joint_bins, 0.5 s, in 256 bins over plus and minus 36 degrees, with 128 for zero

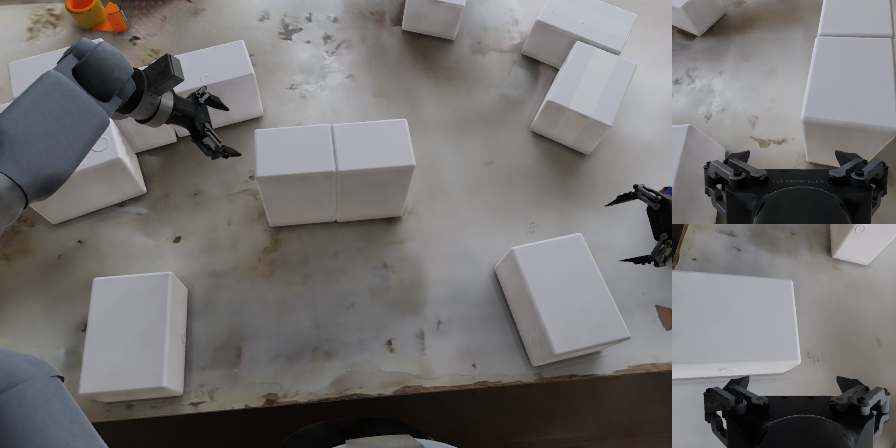R joints -138 -7 84 77 24 24 -66, 420 -503 162, 19 42 -89, 97 6 24, 102. L joints 147 52 -83 -55 -63 5 55, 678 198 206, 23 -53 -82, -97 -22 -13, 102. Camera 94 46 996, 42 -3 -91, -8 -100 0

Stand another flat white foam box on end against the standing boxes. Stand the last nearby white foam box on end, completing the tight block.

136 175 129 152 93 150 120 255 128 128 128 128 128 128 128 255
